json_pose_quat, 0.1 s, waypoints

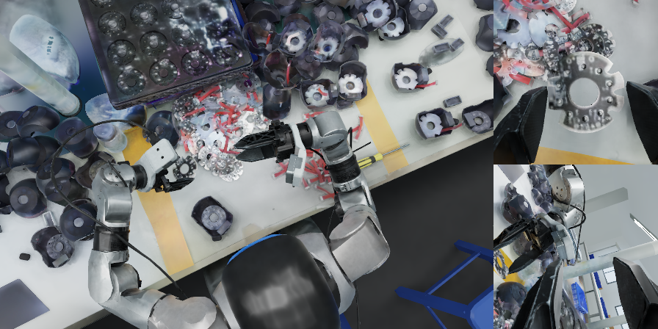R 240 -54 235, 23 97 4, 31 -12 94, 36. L 294 65 88, -9 -71 -70, -98 -7 20, 57. Camera 102 8 958, 15 -8 -99, -47 -88 0
{"right": {"position": [0.240, -0.054, 0.235], "rotation": [0.038, -0.194, -0.664, -0.722], "gripper": 0.036}, "left": {"position": [0.294, 0.065, 0.088], "rotation": [0.323, 0.700, -0.601, 0.210], "gripper": 0.057}}

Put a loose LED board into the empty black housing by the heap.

{"right": {"position": [0.241, -0.054, 0.235], "rotation": [0.038, -0.190, -0.664, -0.722], "gripper": 0.037}, "left": {"position": [0.273, 0.048, 0.143], "rotation": [0.531, 0.699, -0.427, 0.217], "gripper": 0.050}}
